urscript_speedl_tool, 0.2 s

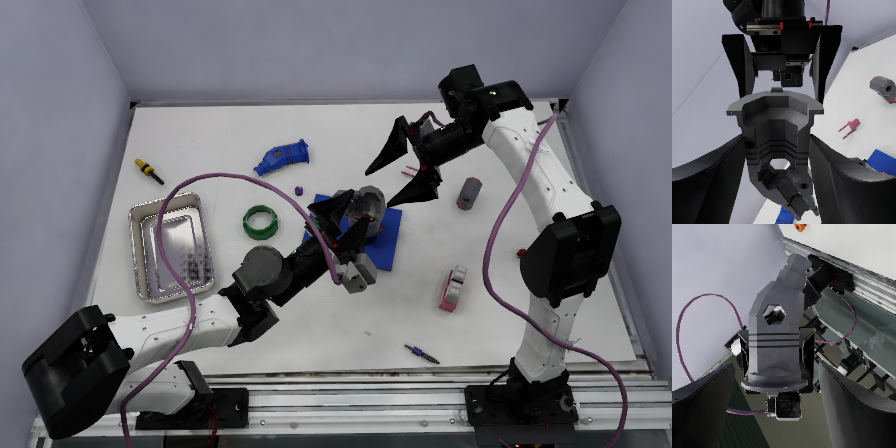R 84 680 467, -85 51 -16, 52 75 -41, 70. L 39 680 417, 77 -23 59, 53 75 -40, 51. Camera 969, 0 87 50, 100 -1 0

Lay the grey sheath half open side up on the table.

speedl(in_tool([0.000, -0.002, -0.003, 0.01, 0.00, -0.02]), a=5) # right
rq_move(45) # right
speedl(in_tool([0.000, 0.000, 0.000, 0.00, 0.00, 0.00]), a=5) # left
rq_move(225) # left
